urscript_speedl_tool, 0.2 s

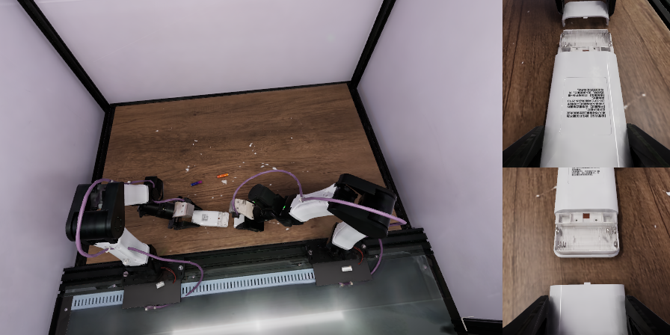R -61 903 280, -70 71 3, 5 0 100, 53. L -216 906 289, 83 56 -5, -7 1 -100, 53. Camera 921, -2 88 48, 100 2 0

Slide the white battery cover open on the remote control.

speedl(in_tool([0.000, 0.000, 0.000, 0.00, 0.00, 0.00]), a=5) # right
rq_move(71) # right
speedl(in_tool([0.002, 0.002, 0.003, -0.02, 0.00, 0.01]), a=5) # left
rq_move(224) # left
